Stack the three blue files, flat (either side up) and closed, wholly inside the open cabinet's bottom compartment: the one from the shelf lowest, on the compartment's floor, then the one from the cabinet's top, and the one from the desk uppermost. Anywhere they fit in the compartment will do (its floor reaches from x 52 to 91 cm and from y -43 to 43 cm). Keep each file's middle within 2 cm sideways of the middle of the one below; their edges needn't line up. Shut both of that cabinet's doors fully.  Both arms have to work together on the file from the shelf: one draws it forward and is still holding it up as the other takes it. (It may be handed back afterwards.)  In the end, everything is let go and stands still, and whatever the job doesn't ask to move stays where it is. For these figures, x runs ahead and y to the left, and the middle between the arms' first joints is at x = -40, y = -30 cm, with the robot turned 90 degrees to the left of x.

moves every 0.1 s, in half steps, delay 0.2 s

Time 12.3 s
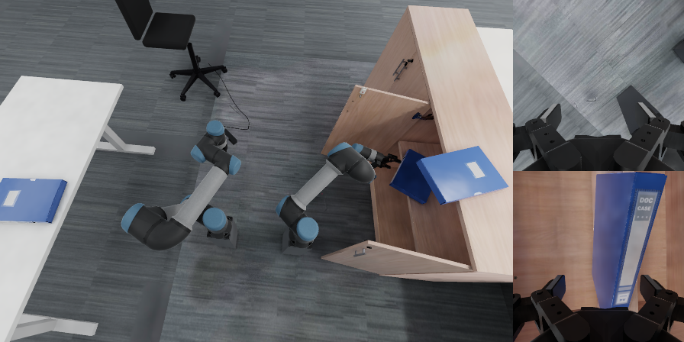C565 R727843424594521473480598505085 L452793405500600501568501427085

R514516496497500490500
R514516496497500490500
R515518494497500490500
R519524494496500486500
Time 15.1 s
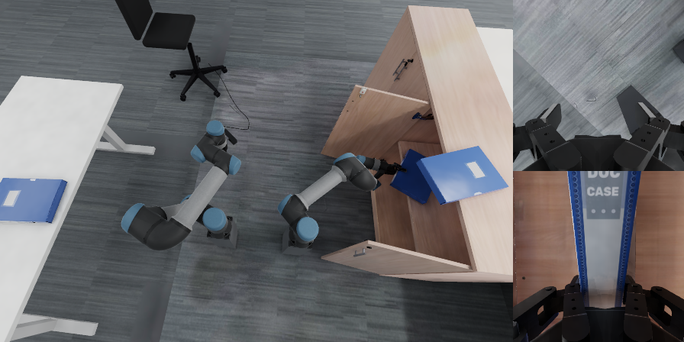C565 R744855418596500473500600500036 L452793405500600501568501427085

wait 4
R498486502
R496476502
R494468503
R492468503
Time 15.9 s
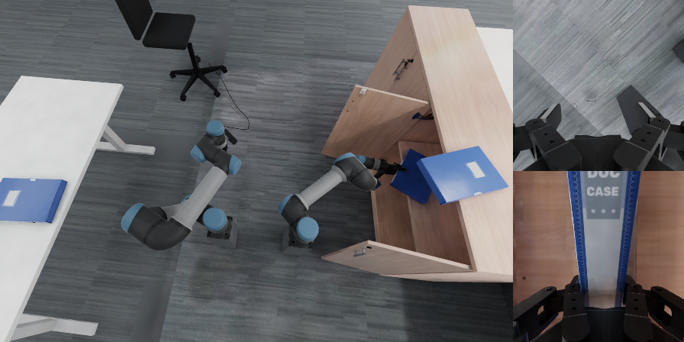C565 R744854418596500473500600500036 L452793405500600501568501427085

R494480503
R496490502
hold
hold
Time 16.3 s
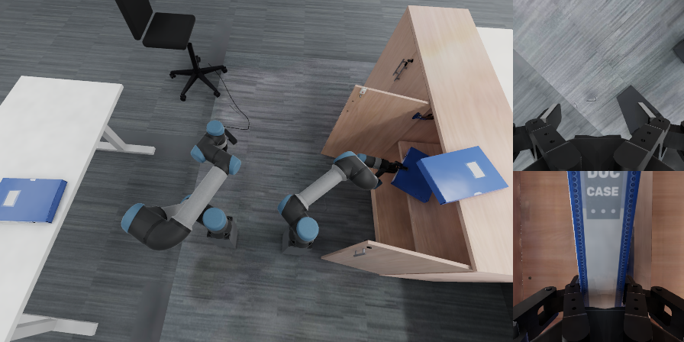C565 R743850419596500473500600500036 L452793405500600501568501427085

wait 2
R494500501
R482498500500494500490
R462496498500486500490
R441490499500478500490
R421484495500474500490
R402478491500470500490
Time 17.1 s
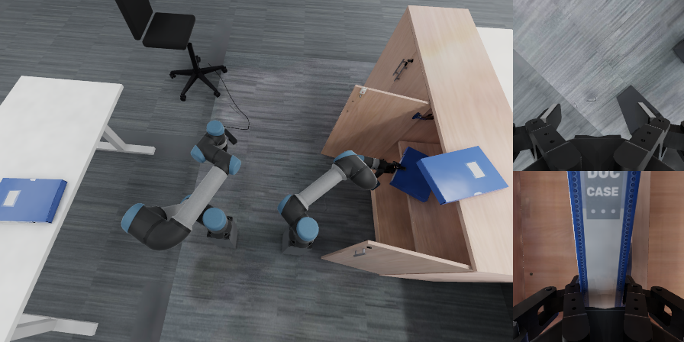C565 R739849419598500478500600500036 L452793405500600501568501427085

R388472487502468500490
R377466484502468500490
R373462481502470500490
R377460480500472498490
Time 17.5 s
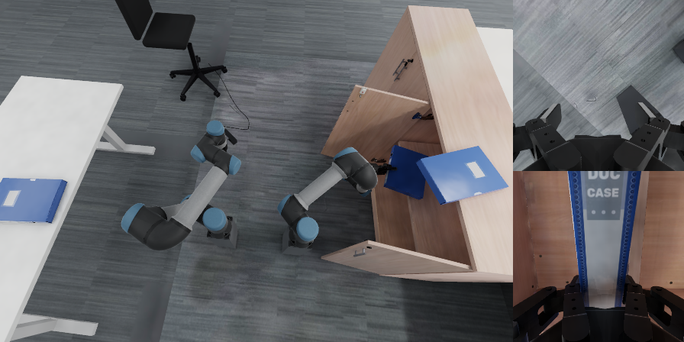C565 R718845416600501499499600500036 L452793405500600501568501427085

R391462480500474498490
R412468484500480500490
R442478489500488500490
R475488495
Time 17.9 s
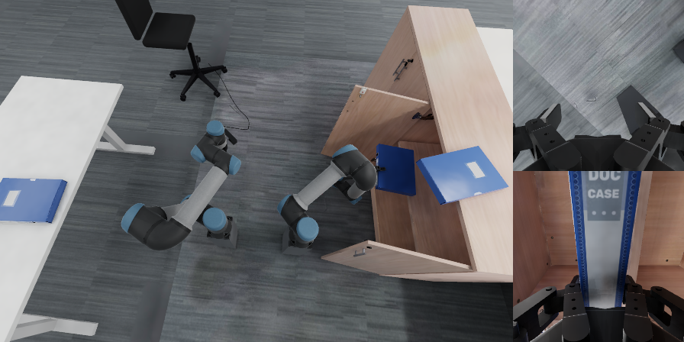C565 R697838413599500515500600500036 L452793405500600501568501427085

R496496500
hold
hold
hold
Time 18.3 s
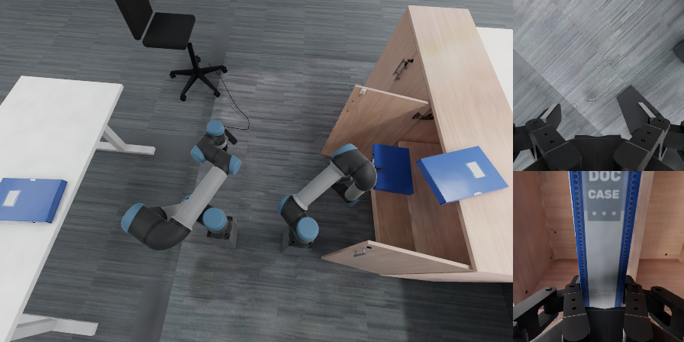C565 R694837412598500517500600499036 L452793405500600501568501427085

hold
R500500500
R500504504500494500490
R501508508500488500490
R499516512500480500490
R498522514500476500490
R494526515500472502490
R488528518500468502490
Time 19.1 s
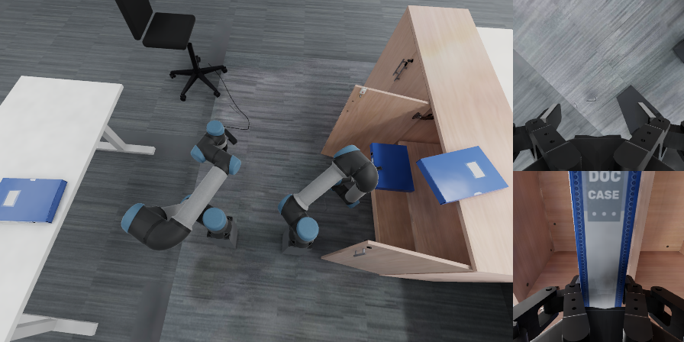C565 R694838414597499526501600500036 L452793405500600501568501427085

R480530518500466502490
R472532517498462500490
R464532516498460500490
R455532513498458502490
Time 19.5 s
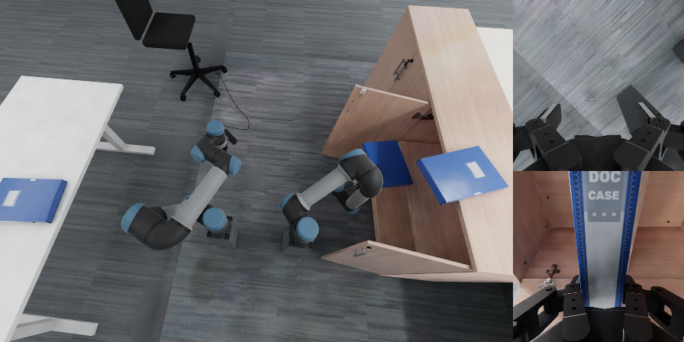C565 R691842418588499548501600500036 L452793405500600501568501427085

R447532512500458502490
R438530507500458502490
R432528506500460500490
R428524502498460502490
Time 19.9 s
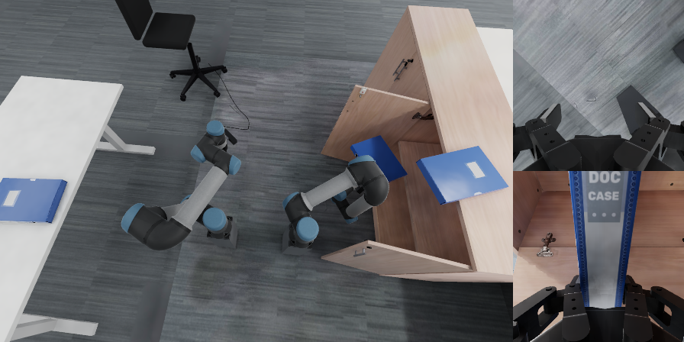C565 R683846421574499567501600500036 L452793405500600501568501427085

R427522498498462502490
R429520494500464502490
R433518494500470502490
R439516493500474502490
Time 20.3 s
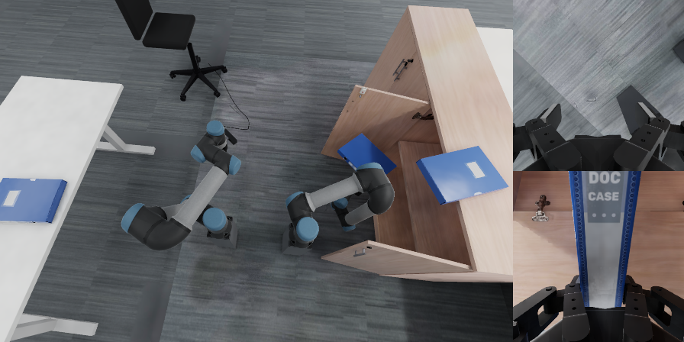C565 R670849421555500584501600500036 L452793405500600501568501427085

R449514494498478502490
R461512492500484500490
R475508495500490502490
R488506497
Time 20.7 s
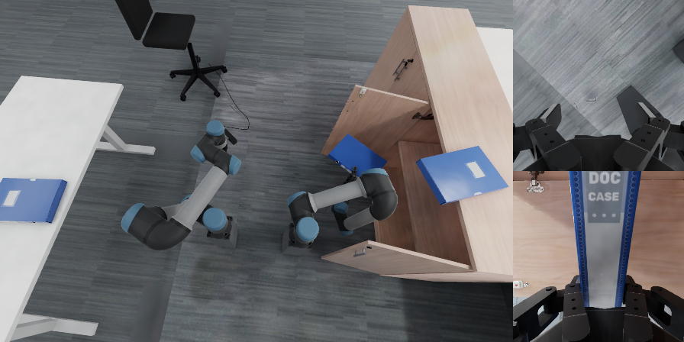C565 R659851420539500592501600500036 L452793405500600501568501427085

R496506498
R500504498
R500504498
R500504498
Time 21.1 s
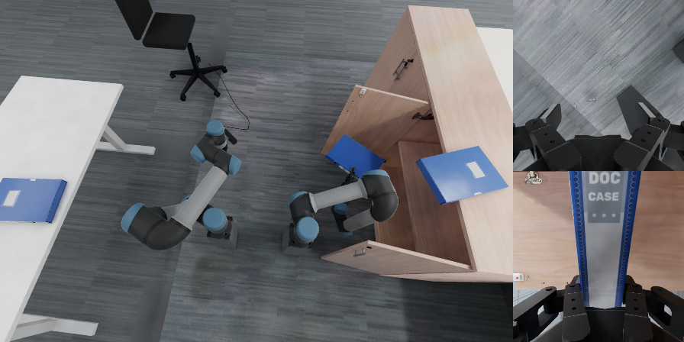C565 R658852420537500593500600500036 L452793405500600501568501427085

R498504498
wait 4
L504498504
L518494518502504496500
L541488538505508491500
L563480559507514487500
L585474577510516483500
L608470594512522479500
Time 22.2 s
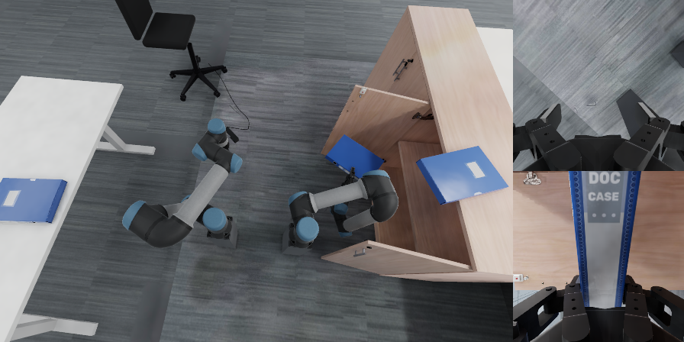C565 R658852420537500593500600500036 L458791411504600503565500424085

L630468610515526474500
L647466622517530472500
L664466632521534469500
L679468638523538469500
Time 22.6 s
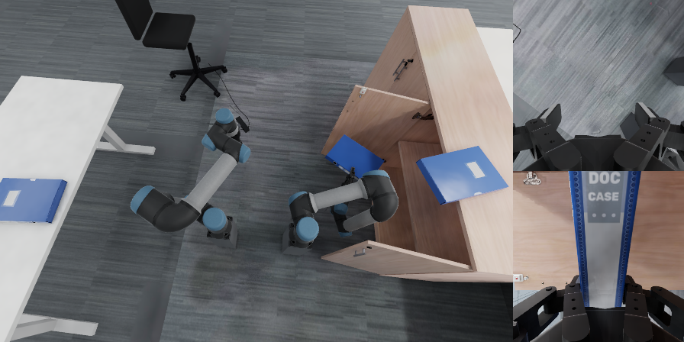C565 R658852420537500593500600500036 L477786427517598509555498416085

L694472641526542467500
L706476639530544464500
L713486634532546464500
L718494626536548464500
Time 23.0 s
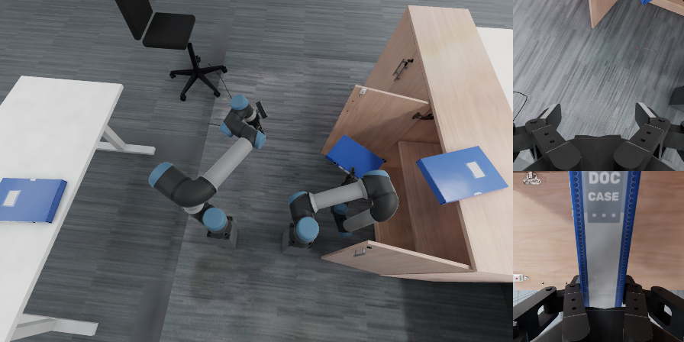C565 R658852420537500593500600500036 L509781452540590516533502406085

L717508614538550463500
L715518600542552463500
L709532584544552463500
L701544565548550462500
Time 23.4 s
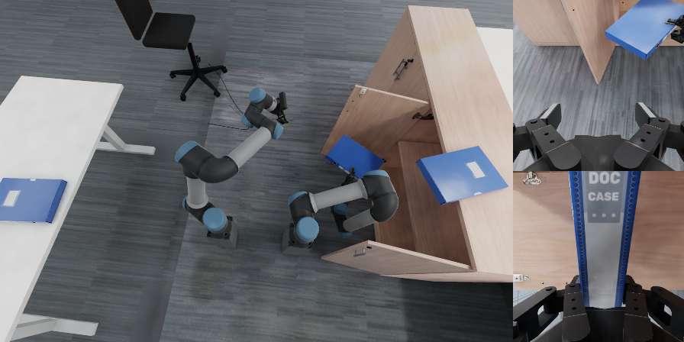C565 R658852420537500593500600500036 L548781475565573519506520402085

L688560544550550464500
L672576522550550464500
L653588502552548466500
L633600482550546466500
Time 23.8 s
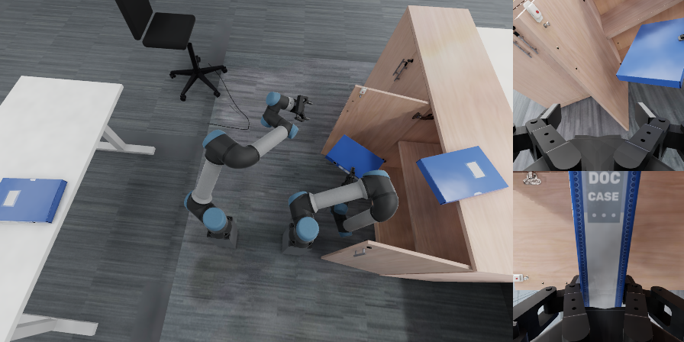C565 R658852420537500593500600500036 L584789486585550514484550415085

L615608464552542466500
L595618451550540466500
L575624437551538468500
L556624429547536470500
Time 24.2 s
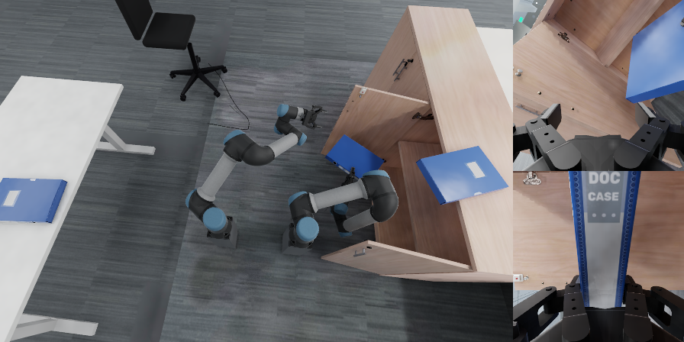C565 R658852420537500593500600500036 L608807483596527500478579442085

L539622423545532473500
L525618423541528473500
L513612424537524475500
L506604427532522478500
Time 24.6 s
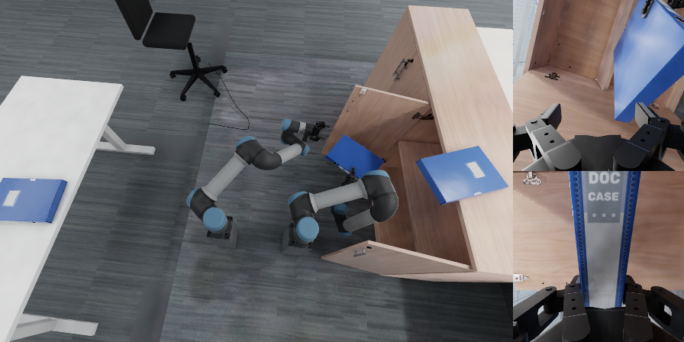C565 R658852420537500593500600500036 L617829471598511485485595473085

L500590434528518483500
L497574444522514485500
L497554458517510490500
L499534474509506493500
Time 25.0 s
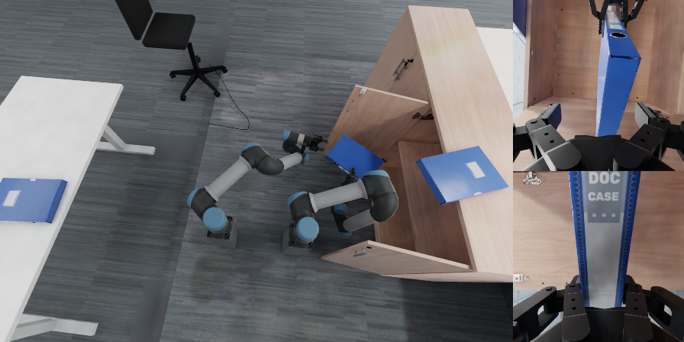C565 R658852420537500593500600500036 L618847458596502473496600494085

L501516488
L502506496
L502504498
L502502498
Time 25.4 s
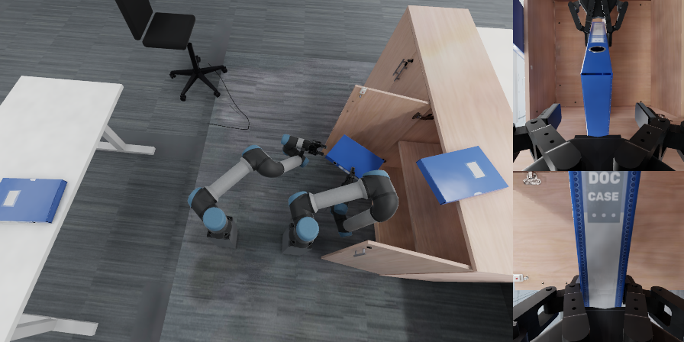C565 R658852420537500593500600500036 L618852454595500470500600500085

L502504498
L502502498
L500502498
hold
L511500495
L523500491
L529500491
L525500493
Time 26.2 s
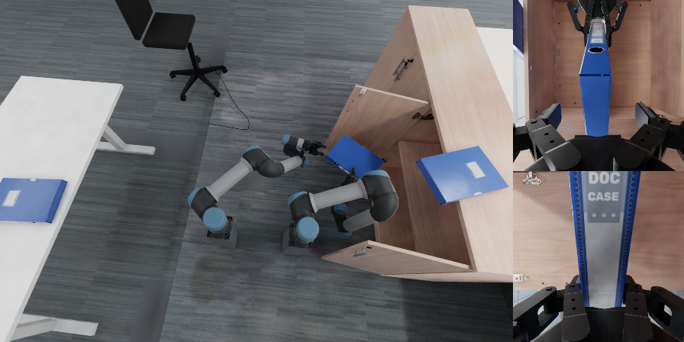C565 R658852420537500593500600500036 L619852453595500470500600500085

L523500493
L523502493
L522502495
L518502496
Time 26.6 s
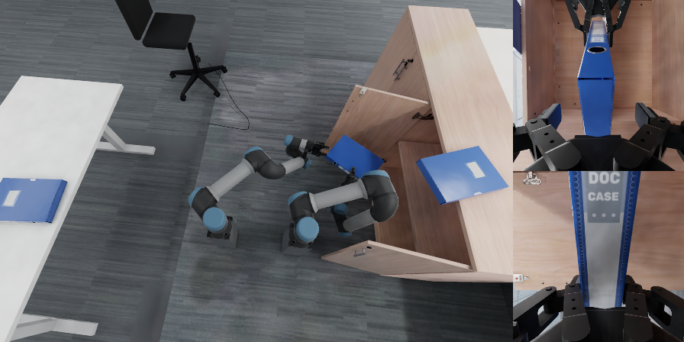C565 R658852420537500593500600500036 L623852452595500470500600500085

L516502496
L515502494
L514502496
L512502497
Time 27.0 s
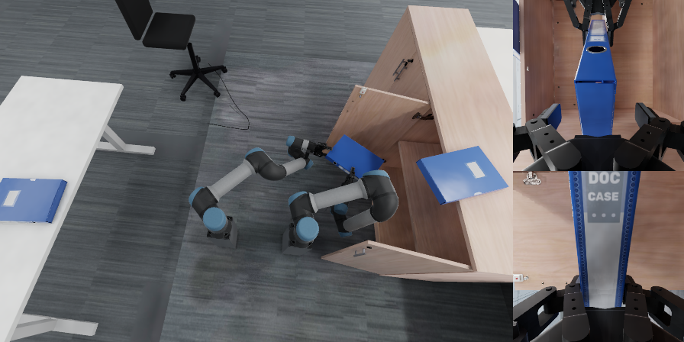C565 R658852420537500593500600500036 L627852451595500470500600500085

L512502497
L510502497
L508502499
L508502499
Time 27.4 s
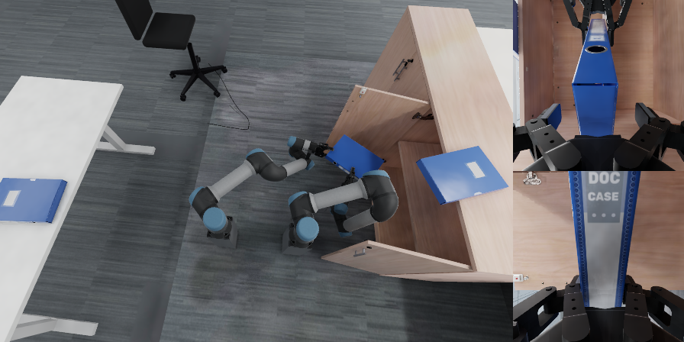C565 R658852420537500593500600500036 L629852450595500470500600500085

L508502499
L508502497
L506502499
L506500499
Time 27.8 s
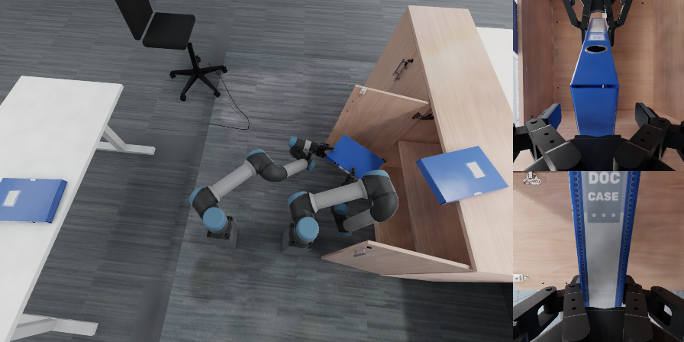C565 R658852420537500593500600500036 L630852450595500470500600500085

L506502499
L506502497
L506502499
L506500499
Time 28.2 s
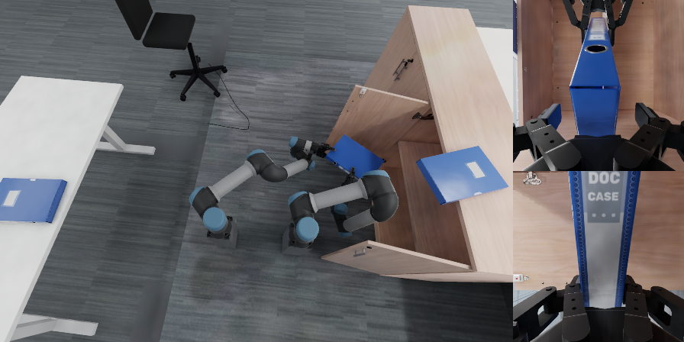C565 R658852420537500593500600500036 L631852449595500470500600500085

L506500499
L506502497
L506502499
L506502499
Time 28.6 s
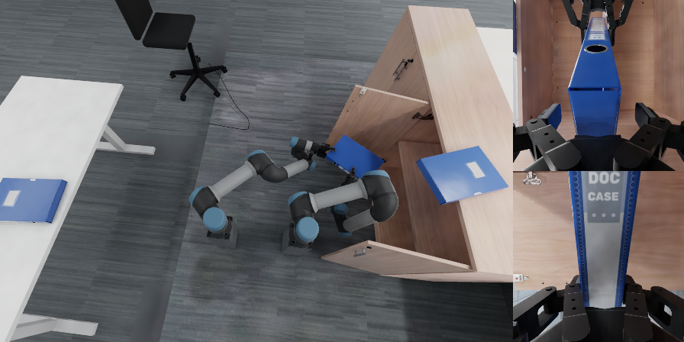C565 R658852420537500593500600500036 L632852449595500470500600500085

L504502500
L502502500500500500460
L500502500500500500460
L500502500500500500460
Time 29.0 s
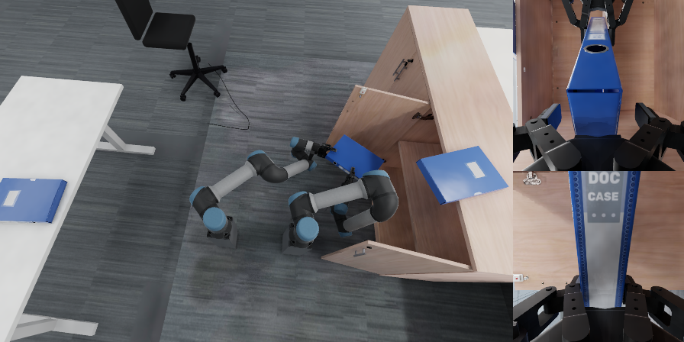C565 R658852420537500593500600500036 L633852449595500470500600500085

L500502500500500502460
L500500500500500500460
L500498500500500500460
L500500500500500500464
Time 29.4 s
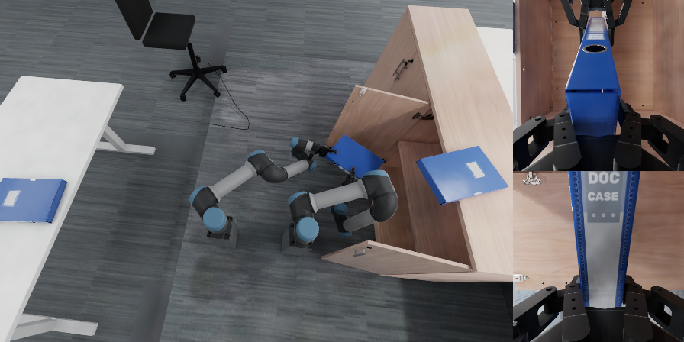C565 R658852420537500593500600500036 L633853449595500470500600500036

L500500500500500500464
L500500500500500500464
hold
hold
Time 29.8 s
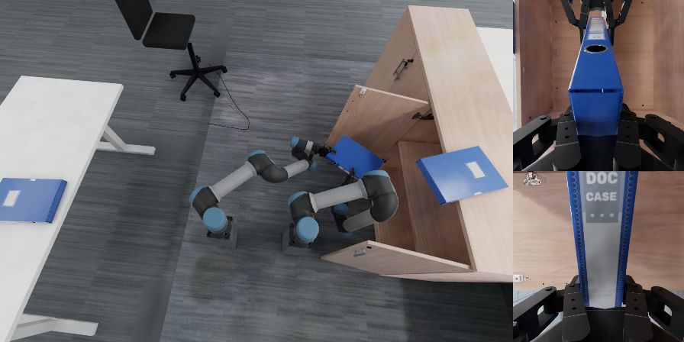C565 R658852420537500593500600500036 L633853449595500470500600500036

hold
hold
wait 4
R500500502500500500540
R500500502500500500540
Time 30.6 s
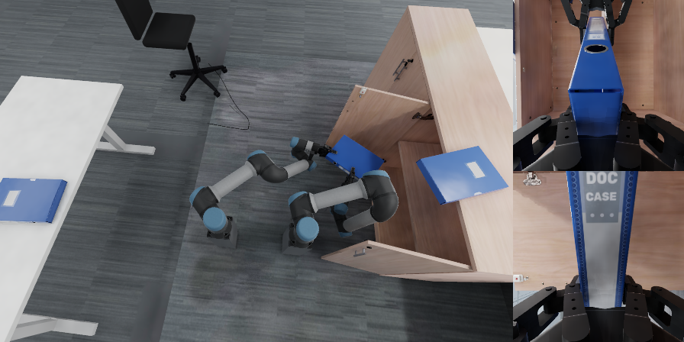C565 R658852420537500593500600500036 L633853449595500470500600500036

R500500502500500498540
R500500500500500498540
R500500500500500500530
R502500500500500500518
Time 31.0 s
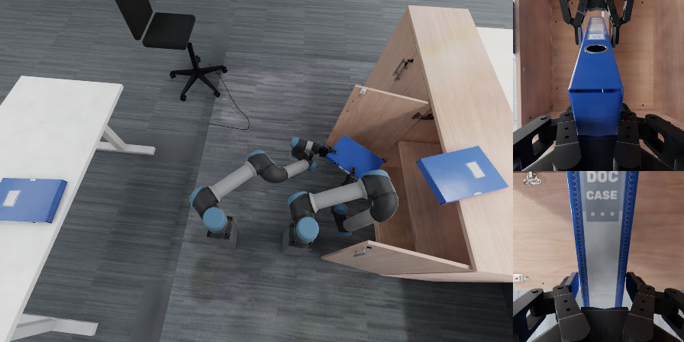C565 R658852420537500593500600500067 L633853449595500470500600500036

R502500500500502500507
hold
hold
hold
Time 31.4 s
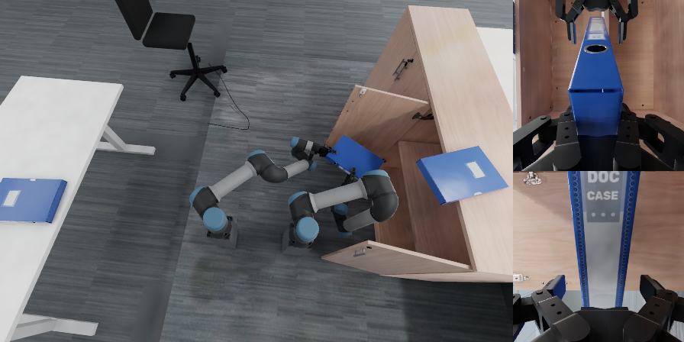C565 R658852420538500593500600500085 L633853449595500470500600500036

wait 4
R496500504500506500500
R493500507500512500500
R489500511500516500500
R489502509500514500500
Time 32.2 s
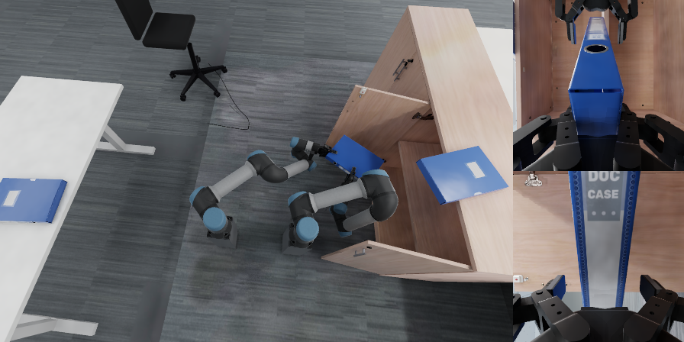C565 R658852420540500592500600500085 L633853449595500470500600500036

R493502507500510500500
R493502505500510500500
R493500505498510500500
R491500507498512500500
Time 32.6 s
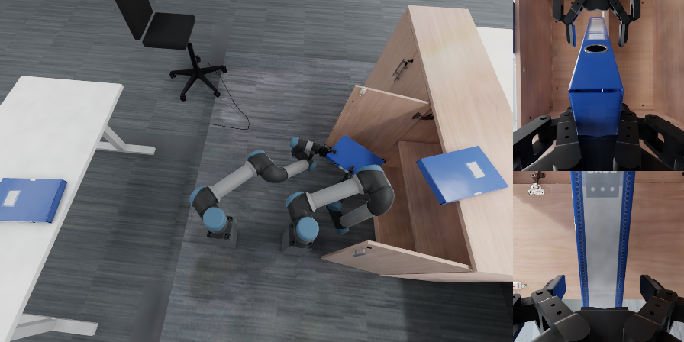C565 R656852422548499588500600500085 L633853449595500470500600500036

R493500505500510500500
R493498505502508500500
R493500505500508500500
R495500505500506500500
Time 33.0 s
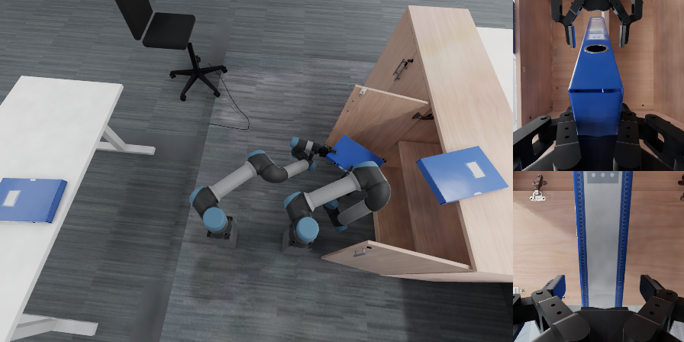C565 R655852423554500584500600500085 L633853449595500470500600500036

R495500505500506500500
R496498502500506500500
R494500503500506500500
R494500503500506500500
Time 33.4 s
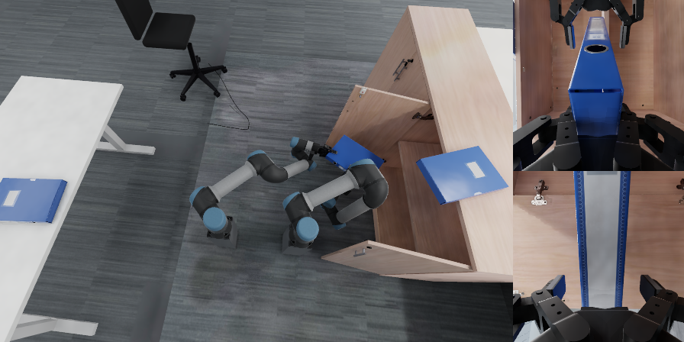C565 R654852423557500582500600500085 L633853449595500470500600500036

R494498503500506500500
R495498505500506500500
R496498502500506500500
R496498504
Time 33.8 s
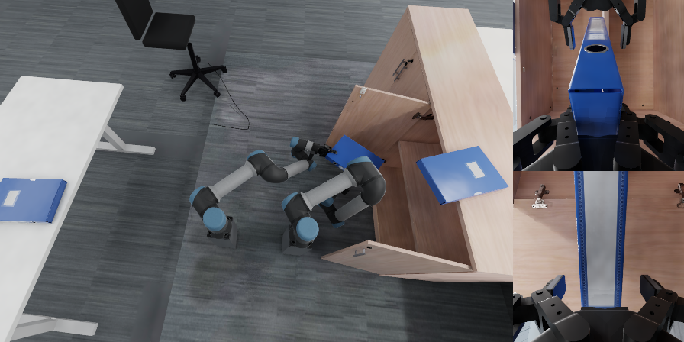C565 R653852424561500580500600500085 L633853449595500470500600500036

R496498502500506500500
R495498505
R496498502500504500460
R498498502500502500460
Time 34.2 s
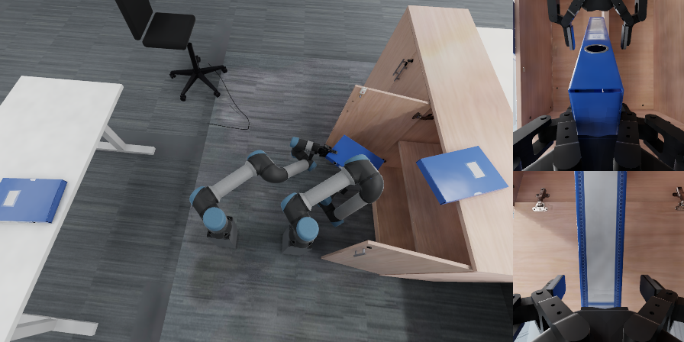C565 R653852424563500578500600500085 L633853449595500470500600500036

R500496500500502500460
R500496502500500500460
R500496500500500498460
R500498502500500498460
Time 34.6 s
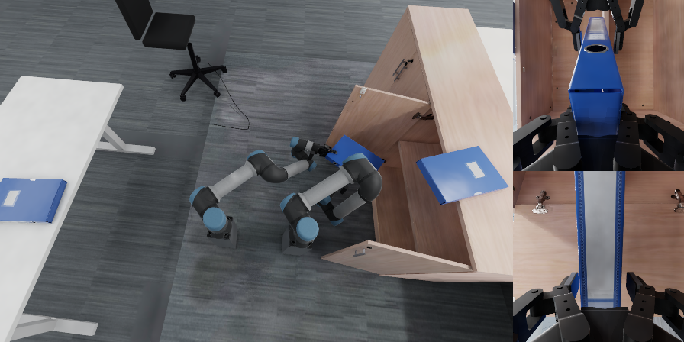C565 R652852424564501577499600500050 L633853449595500470500600500036

R500498500500500498464
R500498500500500500464
R500498500500500500464
hold
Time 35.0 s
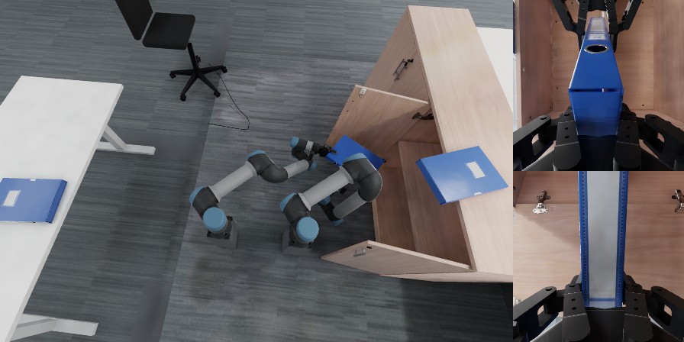C565 R652852425564500577500600500036 L633853449595500470500600500036

hold
hold
hold
L500500500500500500540
L500500500500500500540
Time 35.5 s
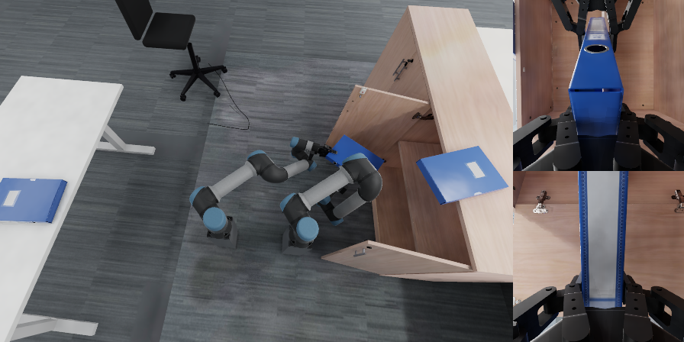C565 R652852424564501577500600499036 L633853449595500470500600500036

L500500500500500500540
L500500500500500500540
L500500500500500500530
L500500500500500500519
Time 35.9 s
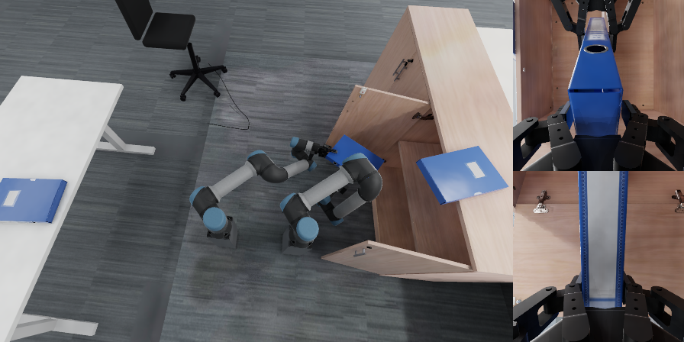C565 R652852425564500577500600500036 L633853449595500470500600500061

L500500502500500500507
hold
hold
hold
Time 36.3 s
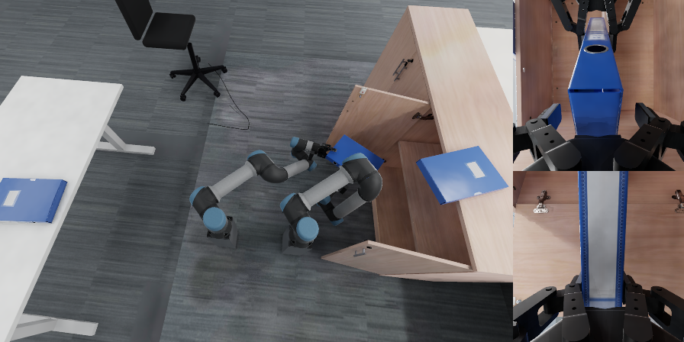C565 R652852425564500577500600500036 L633852449595500470500600500085

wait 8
L497500506500498502500
L485500524500494504500
L465498548501488506500
L444494573501482510500
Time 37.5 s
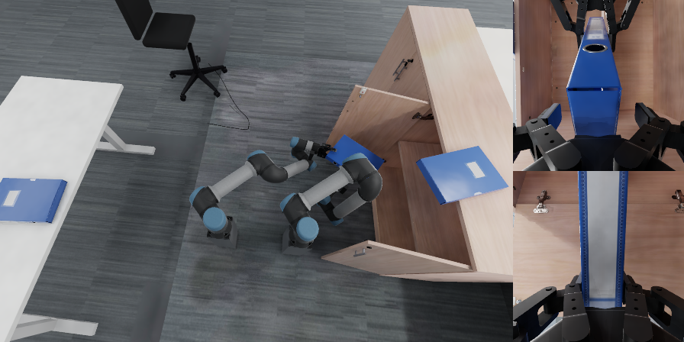C565 R652852425564500577500600500036 L633853449595501470499600500085

L422494590502478514500
L399494598502474516500
L376494597502472518500
L359494589502470520500
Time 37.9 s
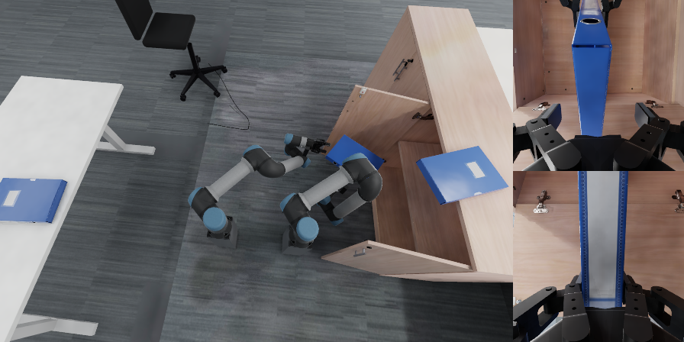C565 R652852425564500577500600500036 L622854462598508481492600500085

L344494577503472522500
L336498561503472524500
L332498544503474524500
L338502525503476522500
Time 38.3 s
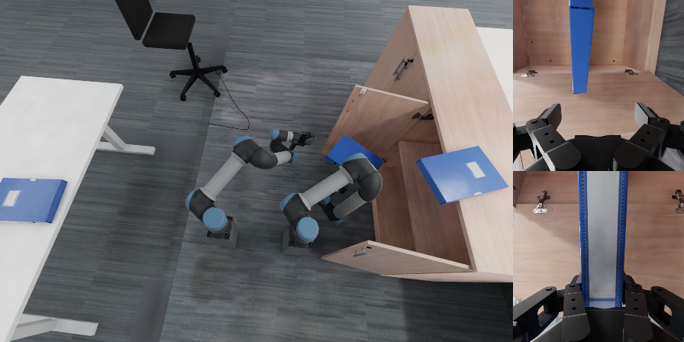C565 R652852425564500577500600500036 L592855479597523501477597497085

L350498511500480520500
L373500501500484518500
L401498495500488514500
L439496495501494508500
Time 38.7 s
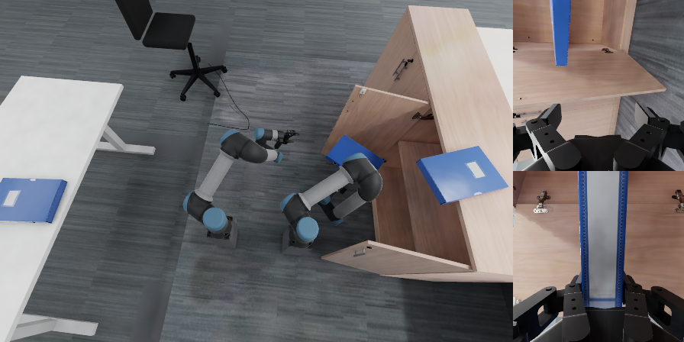C565 R652852425564500577500600500036 L567857482593535513466594494085

L473494497
L494492499
L500492500
L500492500
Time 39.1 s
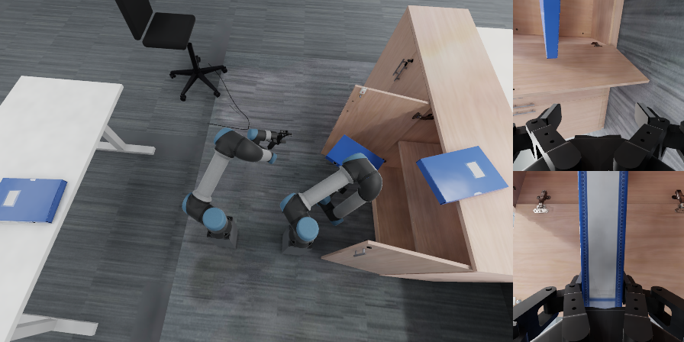C565 R652852425564500577500600500036 L556857481590540516461592492085

L500492500
L500492500
L500494500
hold
hold
